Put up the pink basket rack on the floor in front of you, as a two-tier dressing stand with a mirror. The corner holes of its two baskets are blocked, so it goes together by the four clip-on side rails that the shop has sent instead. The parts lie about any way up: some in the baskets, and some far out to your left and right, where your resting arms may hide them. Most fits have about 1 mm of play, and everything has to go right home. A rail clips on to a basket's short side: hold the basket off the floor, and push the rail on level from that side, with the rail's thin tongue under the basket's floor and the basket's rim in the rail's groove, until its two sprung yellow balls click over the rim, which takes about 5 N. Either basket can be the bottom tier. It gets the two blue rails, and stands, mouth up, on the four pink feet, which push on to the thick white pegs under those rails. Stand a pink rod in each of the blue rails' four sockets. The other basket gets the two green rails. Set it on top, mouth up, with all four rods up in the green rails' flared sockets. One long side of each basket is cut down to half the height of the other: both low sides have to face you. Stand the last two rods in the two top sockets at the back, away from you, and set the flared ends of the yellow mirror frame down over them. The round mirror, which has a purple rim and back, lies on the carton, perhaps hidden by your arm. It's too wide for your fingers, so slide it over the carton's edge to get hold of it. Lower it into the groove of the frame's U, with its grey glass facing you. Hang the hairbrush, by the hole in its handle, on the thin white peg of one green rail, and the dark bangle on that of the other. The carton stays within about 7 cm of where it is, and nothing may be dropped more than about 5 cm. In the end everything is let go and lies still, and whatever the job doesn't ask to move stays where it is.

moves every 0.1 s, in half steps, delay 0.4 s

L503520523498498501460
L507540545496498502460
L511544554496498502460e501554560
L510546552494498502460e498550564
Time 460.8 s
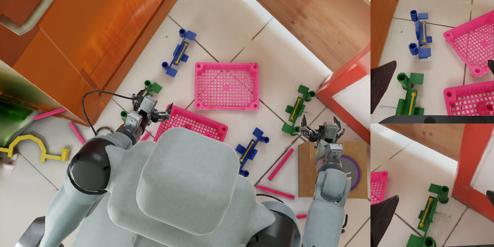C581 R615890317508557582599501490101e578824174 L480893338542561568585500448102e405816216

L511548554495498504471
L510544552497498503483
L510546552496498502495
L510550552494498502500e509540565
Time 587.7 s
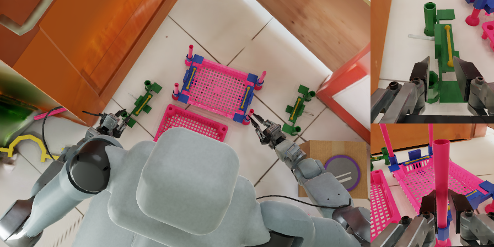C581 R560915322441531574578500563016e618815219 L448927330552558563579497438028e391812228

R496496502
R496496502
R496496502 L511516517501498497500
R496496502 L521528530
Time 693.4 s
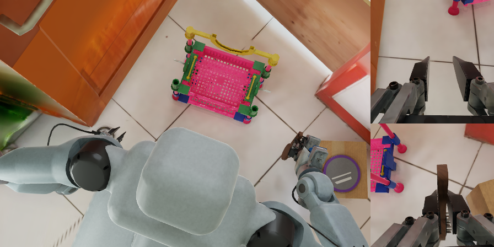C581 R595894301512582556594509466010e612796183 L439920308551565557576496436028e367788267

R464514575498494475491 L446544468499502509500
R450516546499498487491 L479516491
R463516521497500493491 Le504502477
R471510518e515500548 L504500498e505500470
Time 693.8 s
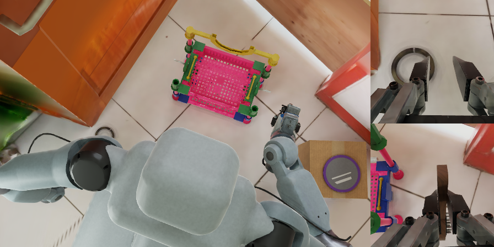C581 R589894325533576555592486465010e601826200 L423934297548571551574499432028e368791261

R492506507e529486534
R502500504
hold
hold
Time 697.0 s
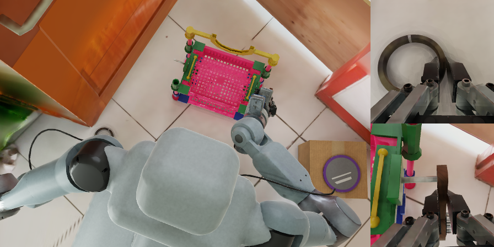C581 R576898335539574554591476467010e604830226 L428948304548571551573499432010e378806248

L500498504
hold
hold
hold
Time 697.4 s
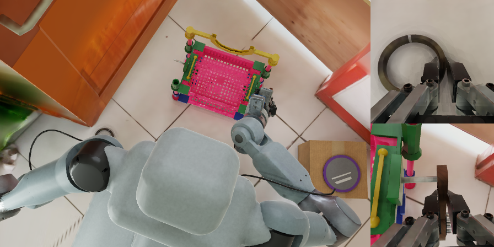C581 R576898335539574555591477467010e604830226 L428948304548571551573499432010e378807247

R493500503
R485502506498498501491
R484504504500496504491
R489504505500494506491
R490504502502494506491e523480508
R488502503502494506491e526478511
R486502503500492506491
R489502505500492506491
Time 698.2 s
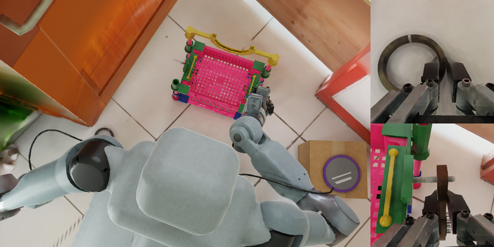C581 R573899336535575556593480470010e605829228 L428947304548571551573500432010e378807247

R496500502
hold
hold
hold
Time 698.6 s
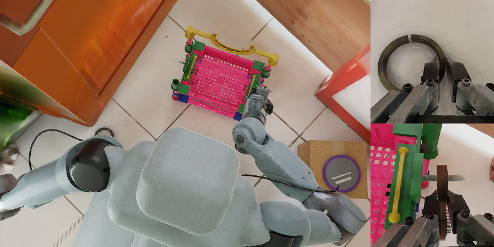C581 R570899337529576558595484474010e608827228 L428947304548571551573500432010e378807247

hold
R499500498500500500514
R499500498500500500508
R500500500500500500506
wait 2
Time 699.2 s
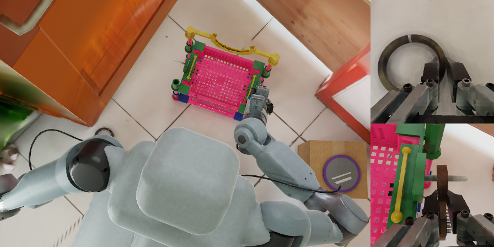C581 R570899337528576558595484474011e608826228 L428947304548571551573500432010e378807247

hold
R495478483
R488456466
R489448453502506504500
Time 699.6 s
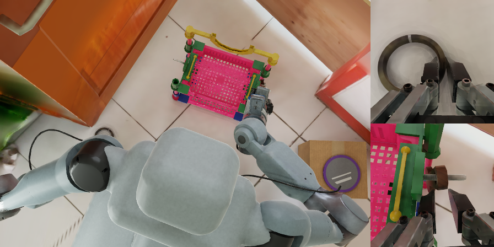C581 R570899337528576558595484474018e609826227 L428947304548571551573500432010e378807247

R497448450502512506500
R521472457505524511483
R538494467509534516483 Le505502485
R550508469505534513491 L511472495e494478481
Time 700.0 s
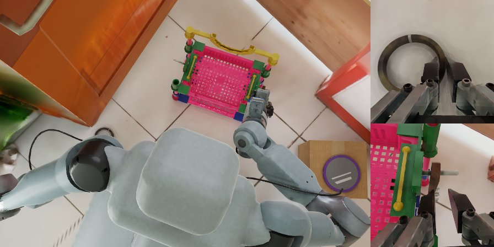C581 R569892332529576558595484472018e610825224 L428947304548571551573500432010e378807247

R544508469505530513500 L519446488497498499492
R532504478504524509500 L523446487
R528504480504522509500 L535450501498494490492
R533504480505524511500 L547450509497490482492
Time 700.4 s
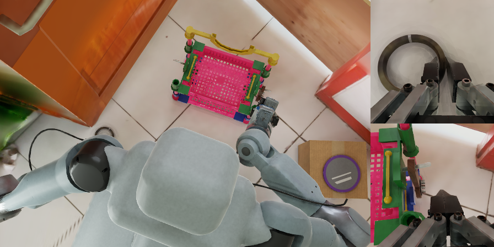C581 R576889324534576555588494453000e611823218 L429946305548571552573500432010e377805246

R536506477505524511500 L549450510496490480492
R535504479505524511500 L549456519496490480492e503494481
R536506477505526511500 L554462528495488476492e509504479
R535504479504524509500e492498471 L551466531497488476492
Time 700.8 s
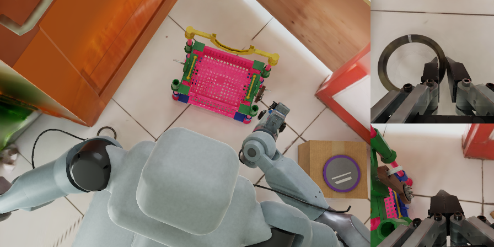C581 R582890320538577551579502438000e611822213 L435935304550568553576494436010e375799244

R534506478504522509500e492496471 L550468534497490477492
R536506477505524511500 L551468540497490476492
R538504476505524511500 L551468542497492476492
R536504477506524510500 L547470546497492477492e517524489
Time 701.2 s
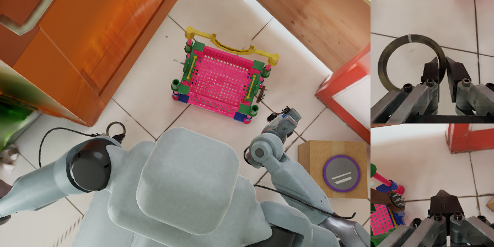C581 R589891317540578547567510426000e611820208 L445927309556562555579479443010e375799243

R536504477506524510500 L547468548499492477492e520528485
R535504475505524511500 L545466553498490475492
R524502486502514506500 L526480533498494486492
R524502486503514507500 L527480534500496485492
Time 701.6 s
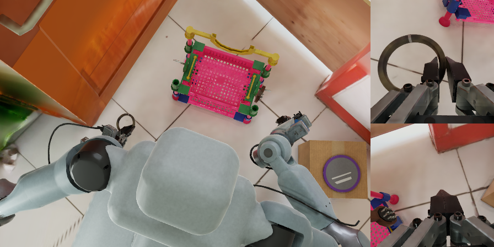C581 R596891313542580544552518417000e611818203 L455921317562553557578464449010e377802242

R530506479505518511500 L536476541498492479492
R541504475505522511500 L542470554499490477492
R527504481503514507500 L529480534498496486492
R529502482503514507500 L528480536498496486492
